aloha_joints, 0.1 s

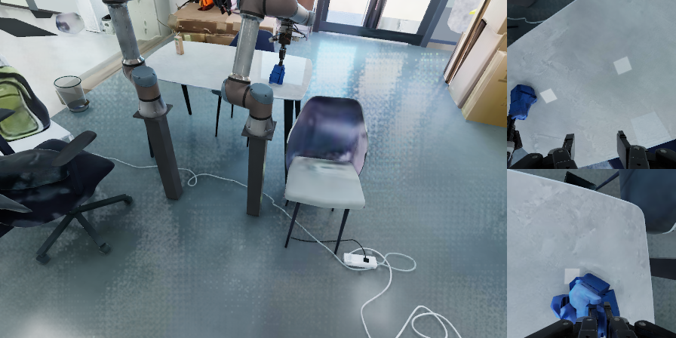R joints 76 -66 88 -90 -95 -99, 538 -326 865, -39 2 -92, -92 5 39, 9. L joints 49 -91 91 -113 -90 -12, 527 23 1130, 31 -27 -91, 50 86 -9, 49. Camera -1194 -504 1634, 70 13 -71, 22 -98 4
[0.855, -1.587, 1.586, -1.980, -1.569, -0.203, 0.55, 1.324, -1.151, 1.540, -1.563, -1.657, -1.734, 0.11]

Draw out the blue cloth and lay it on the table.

[0.855, -1.587, 1.586, -1.980, -1.569, -0.203, 0.55, 1.328, -1.105, 1.517, -1.586, -1.655, -1.731, 0.00]
